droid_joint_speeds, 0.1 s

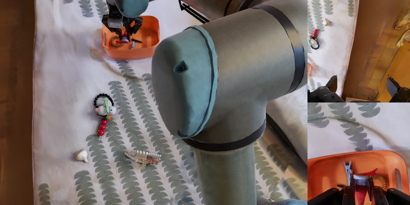R joints 90 -53 77 -114 -91 28, 713 -129 81, 0 0 -100, 47 88 0, 24. L joints 72 -126 111 -103 -82 -14, 375 321 430, 48 1 -88, 1 100 2, 88. Camera 144 3 760, 39 -17 -91, -39 -92 0

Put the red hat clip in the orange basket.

[0.00, 0.00, -0.01, 0.01, -0.01, 0.01, 1.00, 0.00, 0.00, 0.00, 0.00, 0.00, 0.00, 0.00]
